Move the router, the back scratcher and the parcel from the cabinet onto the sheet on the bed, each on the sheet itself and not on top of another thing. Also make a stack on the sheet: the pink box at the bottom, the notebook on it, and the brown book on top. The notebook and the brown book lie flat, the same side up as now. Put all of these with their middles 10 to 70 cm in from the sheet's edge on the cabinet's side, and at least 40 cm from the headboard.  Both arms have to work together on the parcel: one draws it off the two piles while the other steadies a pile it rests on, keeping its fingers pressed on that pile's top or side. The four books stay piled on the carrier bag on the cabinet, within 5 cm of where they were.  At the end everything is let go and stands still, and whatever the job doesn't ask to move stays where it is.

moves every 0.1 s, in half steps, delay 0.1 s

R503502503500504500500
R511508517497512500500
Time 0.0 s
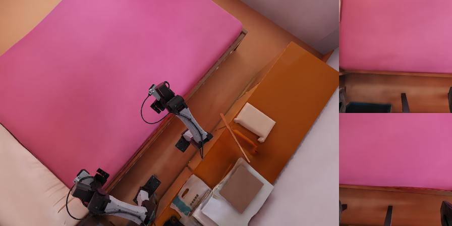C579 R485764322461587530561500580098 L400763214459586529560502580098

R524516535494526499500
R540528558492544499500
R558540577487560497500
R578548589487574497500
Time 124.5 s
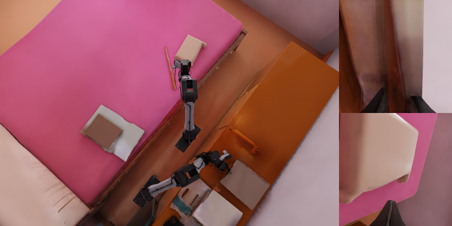C579 R538853427521552583512415551000 L603837211577510438508401494022

L471498531
L474498532
L478498526
L481498524
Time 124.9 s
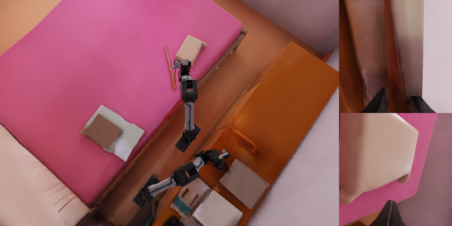C579 R538853427521552583512415551000 L601837212577510437508401494022

L482498522
L485498523
L485498523
L488498520
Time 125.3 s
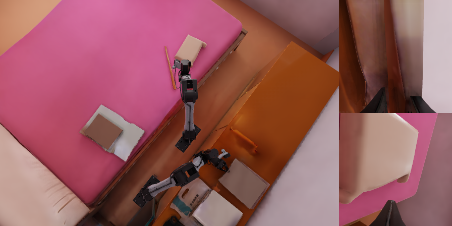C579 R538853427521552583512415551000 L600836213577510437508401494022

L493498514
L498498510
L501498507
L502498506
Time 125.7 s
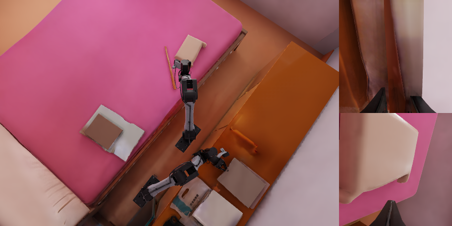C579 R538853427521552583512415551000 L598836214576510436508401494022

L502498506
L502498506
L502498506
L503500503
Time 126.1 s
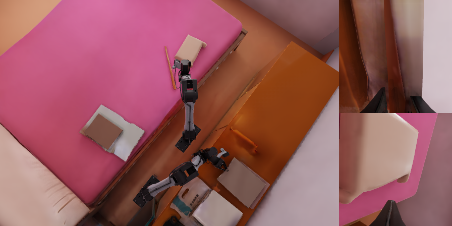C579 R538853427521552583512415551000 L598836214576510436508401494022

L503500503
L503500503
L503500503
L503500503
L503500503
L503500503498498501540
L503500503500498503540
L503494500502500499533
L507478486509508485500
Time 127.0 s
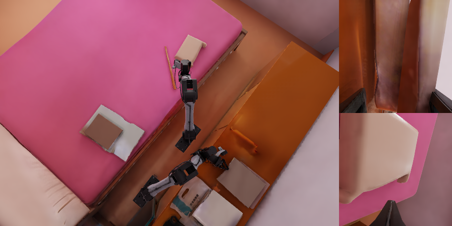C579 R538853427521552583512415551000 L598839217579514441516401498061

L508478478507510486500
L506480482507510486500
L504482486507508486500
L505482488507508486500
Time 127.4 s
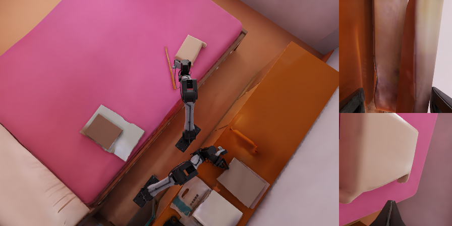C579 R538853427521552583512415551000 L598838218580513441515401498063

L504486489507508489500
L504492492505506493500
L505500493502504496500
L508506494
